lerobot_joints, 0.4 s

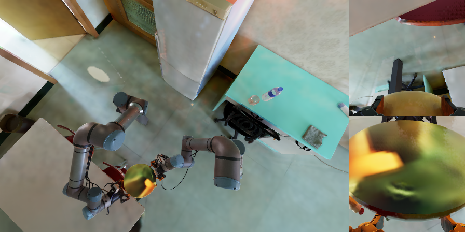R joints 197 -67 131 -193 -67 155, -397 25 89, -55 43 -72, 62 78 0, 87. L joints -85 -50 75 -79 -62 -146, -549 140 98, 56 -43 -71, 61 79 0, 88. Camera -171 -55 1366, 18 8 -98, 39 -92 0
{"right_j1.pos": 197.4, "right_j2.pos": -66.6, "right_j3.pos": 130.6, "right_j4.pos": -193.3, "right_j5.pos": -66.6, "right_j6.pos": 154.7, "right_grip.pos": 100, "left_j1.pos": -84.9, "left_j2.pos": -50.0, "left_j3.pos": 74.6, "left_j4.pos": -78.8, "left_j5.pos": -61.7, "left_j6.pos": -146.0, "left_grip.pos": 100}

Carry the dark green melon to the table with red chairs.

{"right_j1.pos": 198.8, "right_j2.pos": -66.1, "right_j3.pos": 129.3, "right_j4.pos": -193.7, "right_j5.pos": -67.6, "right_j6.pos": 156.1, "right_grip.pos": 100, "left_j1.pos": -85.2, "left_j2.pos": -49.5, "left_j3.pos": 73.8, "left_j4.pos": -78.6, "left_j5.pos": -61.4, "left_j6.pos": -145.6, "left_grip.pos": 100}
